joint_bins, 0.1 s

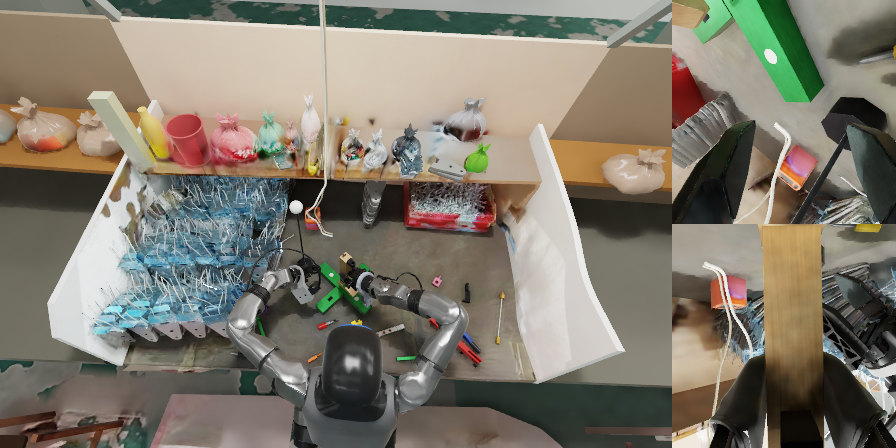R joints -119 -53 114 -13 -67 1 12, 344 35 146, 56 64 -53, -75 66 1, 26. L joints -83 73 -81 15 31 -32 -19, 369 143 80, 52 -43 -74, -16 80 -58, 57. Camera -134 31 1120, 56 4 -83, 7 -100 1

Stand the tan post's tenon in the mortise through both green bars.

129 128 128 129 127 129 128 0 128 128 128 128 128 128 128 180
